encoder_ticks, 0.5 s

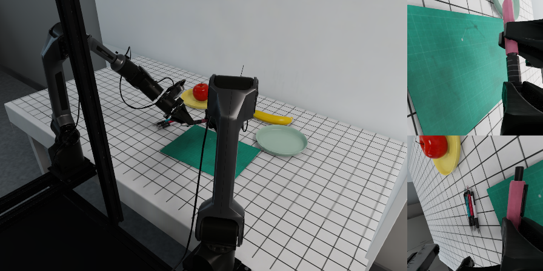R joints 29 112 -70 74 28 -5, 384 33 101, 35 69 -63, -31 -55 -78, 13. L joints -15 96 -46 -79 41 52, 319 70 109, 30 -74 -60, -18 -66 73, 13. Camera -351 -530 668, 64 51 -56, 63 -78 1
2378,3319,1250,2889,2371,1993,13,1877,3137,1523,1154,2516,2639,13

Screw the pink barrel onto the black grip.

2415,3313,1173,2548,2364,2340,0,1722,3075,1478,1619,2306,2267,0
